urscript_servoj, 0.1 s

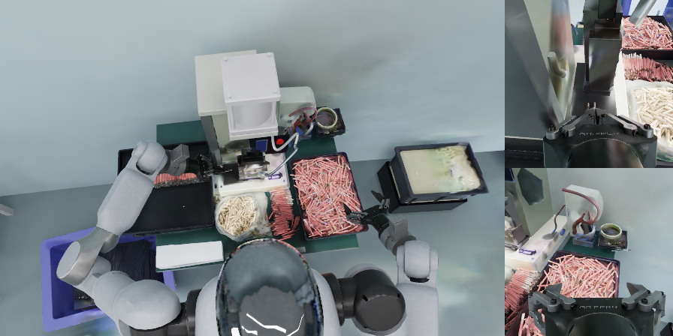R joints -120 73 72 135 20 -32 -37, 308 -347 185, 80 20 -56, 26 -97 3, 102. L joints 34 -44 11 -89 -15 24 66, 477 82 117, 6 -71 -70, -100 -9 0, 4. Camera -6 12 1288, 38 -3 -92, -11 -99 -2
servoj([-2.0934, 1.2717, 1.2601, 2.3624, 0.3470, -0.5552, -0.6507]) # right
rq_move(0) # right
servoj([0.5938, -0.7664, 0.1965, -1.5464, -0.2550, 0.4156, 1.1476]) # left
rq_move(246) # left

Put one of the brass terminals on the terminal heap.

servoj([0.5909, -0.7641, 0.1937, -1.5501, -0.2596, 0.4163, 1.1518]) # left
rq_move(255) # left
